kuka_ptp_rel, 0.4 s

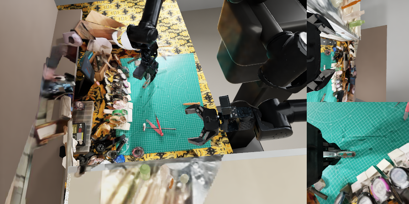R joints -53 -45 91 -99 -77 65 -19, 307 -219 20, 1 0 -100, 78 -63 1, 19. L joints 70 13 7 -151 10 4 -2, 261 228 290, 96 -15 -24, -16 -99 -1, 107. Camera 430 585 1040, -9 -53 -84, -98 18 0

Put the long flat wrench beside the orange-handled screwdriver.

R: PTP_REL {A1 -2.18, A2 -3.20, A3 -2.84, A4 -5.95, A5 -7.31, A6 4.52, A7 -5.28}
R: GRIP(0.0)
